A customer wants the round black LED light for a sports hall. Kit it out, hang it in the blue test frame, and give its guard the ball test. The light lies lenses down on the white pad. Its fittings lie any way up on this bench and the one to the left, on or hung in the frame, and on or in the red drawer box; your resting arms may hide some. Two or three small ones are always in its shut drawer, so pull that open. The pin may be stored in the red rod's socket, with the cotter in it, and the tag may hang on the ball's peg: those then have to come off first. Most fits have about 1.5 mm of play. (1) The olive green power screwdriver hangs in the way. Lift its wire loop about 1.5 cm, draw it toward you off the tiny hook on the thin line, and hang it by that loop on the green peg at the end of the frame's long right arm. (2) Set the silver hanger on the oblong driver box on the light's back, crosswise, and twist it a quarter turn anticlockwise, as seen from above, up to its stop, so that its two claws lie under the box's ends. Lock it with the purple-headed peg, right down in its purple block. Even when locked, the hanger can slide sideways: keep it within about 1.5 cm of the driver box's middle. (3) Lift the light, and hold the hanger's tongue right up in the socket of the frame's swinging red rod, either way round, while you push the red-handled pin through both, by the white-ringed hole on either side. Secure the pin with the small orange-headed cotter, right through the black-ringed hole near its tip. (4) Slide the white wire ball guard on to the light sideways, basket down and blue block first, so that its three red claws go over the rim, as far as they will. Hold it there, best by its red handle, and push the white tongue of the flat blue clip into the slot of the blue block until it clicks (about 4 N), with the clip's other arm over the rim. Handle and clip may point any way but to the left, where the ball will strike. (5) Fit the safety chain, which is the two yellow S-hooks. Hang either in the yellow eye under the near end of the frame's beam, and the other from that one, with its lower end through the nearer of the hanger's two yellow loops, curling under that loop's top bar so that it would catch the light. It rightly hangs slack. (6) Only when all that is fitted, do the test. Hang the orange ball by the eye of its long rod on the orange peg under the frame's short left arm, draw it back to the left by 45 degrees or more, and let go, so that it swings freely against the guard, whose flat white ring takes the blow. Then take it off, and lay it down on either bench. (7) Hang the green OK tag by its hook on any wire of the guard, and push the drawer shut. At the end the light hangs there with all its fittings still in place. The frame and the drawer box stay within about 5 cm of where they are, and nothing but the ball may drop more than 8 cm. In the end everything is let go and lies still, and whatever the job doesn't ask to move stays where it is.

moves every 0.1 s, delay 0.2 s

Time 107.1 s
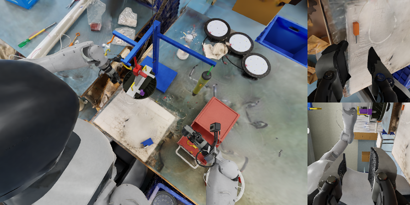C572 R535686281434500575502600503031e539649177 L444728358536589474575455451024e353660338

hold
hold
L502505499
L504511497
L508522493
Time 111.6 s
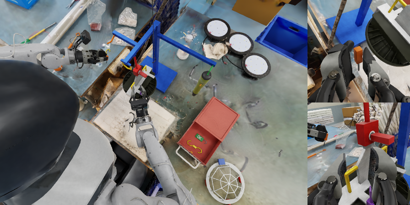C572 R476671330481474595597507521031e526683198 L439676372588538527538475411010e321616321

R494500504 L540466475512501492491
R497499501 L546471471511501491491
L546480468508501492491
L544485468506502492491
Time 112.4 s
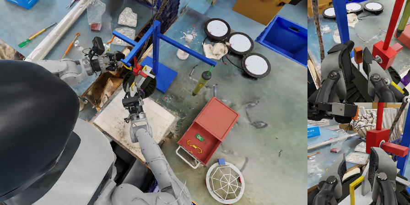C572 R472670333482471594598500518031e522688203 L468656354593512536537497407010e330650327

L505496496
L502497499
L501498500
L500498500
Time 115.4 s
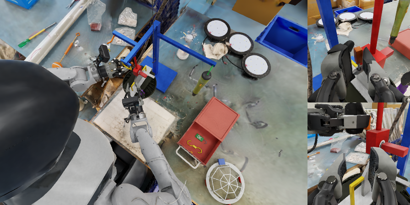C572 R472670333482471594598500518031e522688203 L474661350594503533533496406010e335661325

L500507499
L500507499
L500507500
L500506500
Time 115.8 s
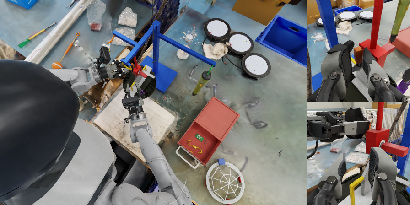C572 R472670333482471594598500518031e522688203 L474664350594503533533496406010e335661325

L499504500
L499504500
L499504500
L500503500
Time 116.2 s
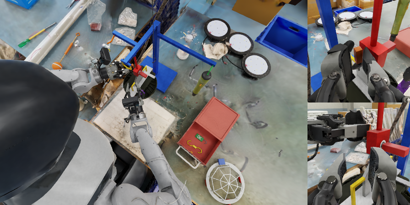C572 R472670333482471594598500518031e522688203 L474665350594502533533496406010e335662325

L500503500
L499503501
L500503501
L500503500
L500500500
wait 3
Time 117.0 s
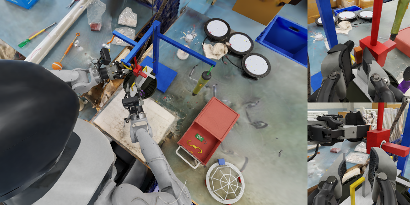C572 R472670333482471594598500518031e522688203 L474665350594503533533496406010e335662325

hold
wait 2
L500500500500500499516
L500500500500500499516
L500499500500500499512
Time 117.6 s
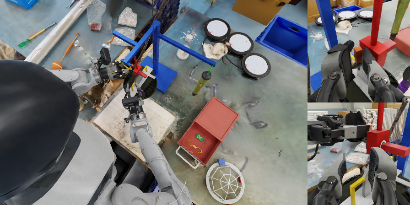C572 R472670333482471594598500518031e522688203 L474665350594503533533496406011e335662325

L500498499
hold
hold
hold
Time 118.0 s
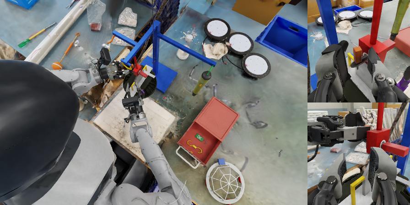C572 R472670333482471594598500518031e522688203 L474665350594503533533495406024e335662325

hold
hold
hold
hold
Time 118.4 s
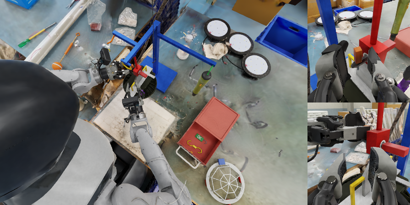C572 R472670333482471594598500518031e522687202 L474665350594502533533495406024e334661324

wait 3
R505503498497500499500 L495500498
R510505496493499497500 L489500496
R525509490485498492500 L477505493497500502500
R536513485479497489500 L468509490493501503500
R550516479473496484508 L467524489480502505500
R557520476469495482508 L470537490468503508500
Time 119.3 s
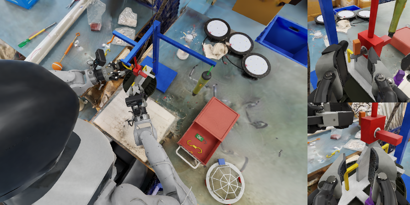C572 R477675330478489597598498522031e528680198 L468665347595503532532492406024e329655323

R564517475469496480511e522451478 L470541491464503509507
R565517475468496480507e514465489 L470541492464503509507
R563515474471498484509 L468543493465503507507
R562514473474500486506 L466542492466503504500
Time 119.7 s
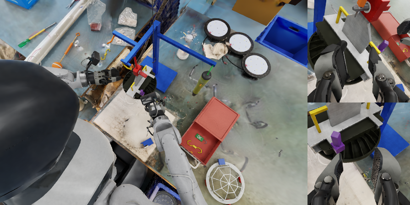C572 R498686319473541587593489535043e539662189 L456678342595524520530452417029e322635323

R559516470476501489508 L461542489468503500500
R557516469479501491506 L458541488470503497500
R556517467481503493500 L453541485473503492500
R554518465482504494500e500496496 L450537482476502487500
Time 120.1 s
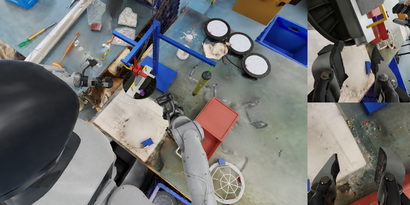C572 R521695306481575563590487542053e542654188 L442693337596529498524418448034e322626323

R553519462483505495500e499497493 L451536481479500486500
R550519461485506497500 L455532483483500486500
R550520458486507498500 L464525486486500488500
R550520457487508498500 L465518492488497488500e484566419
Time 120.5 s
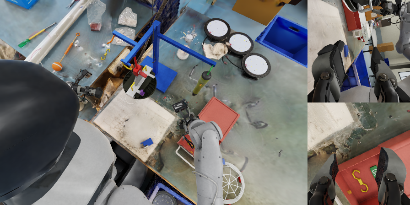C572 R542702290490590542591491541055e543651187 L424705329599507487504403477034e320637318

R549520455489509499500 L470515497492496491500e493547438
R547520454490509499500 L480510499495496494500e500529461
R548520452490510499500 L492505502498498498500
R547520453490510500500 L498501502
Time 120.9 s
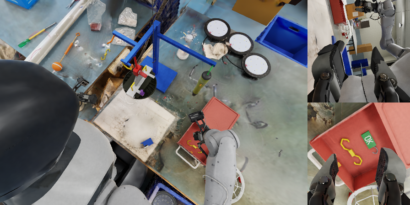C572 R562710273496596527595495532055e542647182 L413711324599491487490401491034e315656297

R548521452490510500500 Le502509486
R547521453490509500500 Le502512481
R542518457491509500500 L500499502
R537516463492508500500
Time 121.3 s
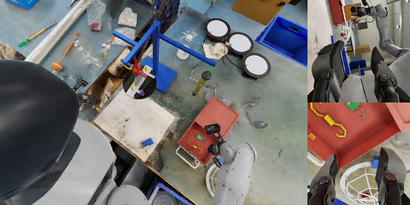C572 R581718254500599514598498520055e541646180 L412712324599490487489401492034e316660292

R529512472494506500500 Le504512483
R523510478496505500500 Le506516476
R515507486497503500500 L499499503
R510505490498502500500
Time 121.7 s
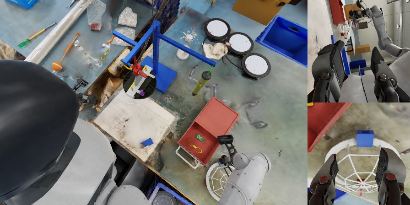C572 R595724240501600503599499510055e542648182 L412712324599490487489401492034e316663288

R504502497 Le505510485
R502500499e502495501 Le505510485
Re502495501
R502499498
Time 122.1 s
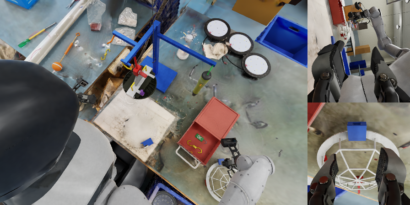C572 R598725236501600500600499508055e542649184 L412712325599490488489401492034e317665284

R501499499
hold
hold
hold
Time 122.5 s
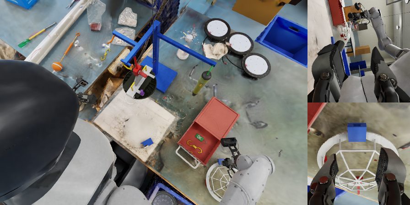C572 R598725237501600500600499508055e542648184 L412712325599490488489401492034e318666283

hold
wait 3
R500505501
R500511502
R499523502
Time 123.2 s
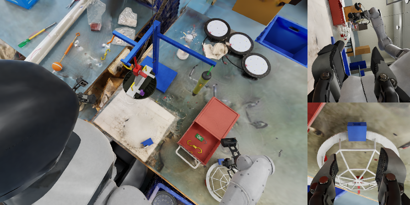C572 R598725236501600501600499508055e542648184 L412712325599490488489401492034e318667283

R497532502
R496532501
R496528500
R497520500
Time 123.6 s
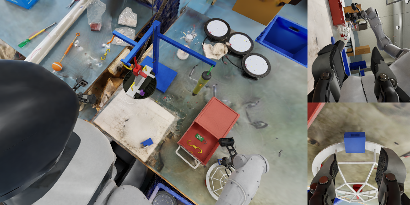C572 R599734238501600501600498508055e542651186 L412712325599490488489401492034e318667283

R498515499
R499508500500501501460
R498504499499501501460
R499502499499500500460
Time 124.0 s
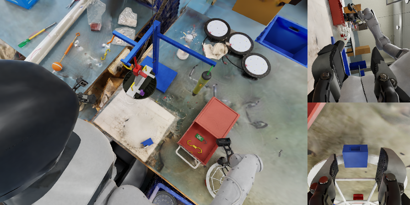C572 R598741238501600501600499508049e542653188 L412712325599490488489401492034e318667283

R499501500500499500467
R499501500500499500467
R499501500500500500467
hold
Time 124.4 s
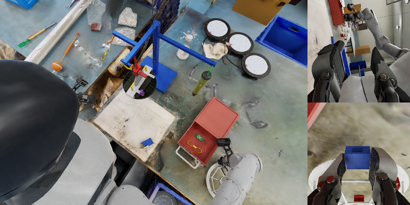C572 R598741238501600501600499507033e542654188 L412712325599490488489401492034e318667283

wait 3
R500494500
R500489500
R502480500
R504473501
R505476501
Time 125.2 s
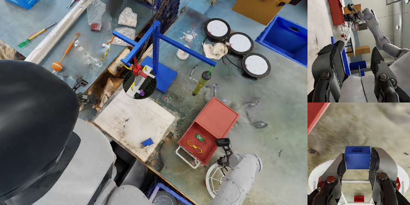C572 R597739237500600500600500508033e542653188 L412712325599490488489401492034e318667283

R504483501
R503490501
R503494501
R503496501
